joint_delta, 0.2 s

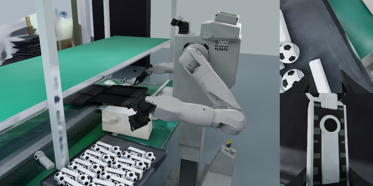R joints -13 -55 15 77 -53 -42 23, 657 -508 128, 62 32 -72, 22 -95 -23, 45. L joints -51 28 60 -126 -2 38 83, 218 532 246, 42 -32 -85, -55 -84 4, 39. Camera -271 1679 903, 35 -87 -34, -93 -37 0

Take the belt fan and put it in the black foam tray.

R458502523456535498485455 L500432514500488494476501
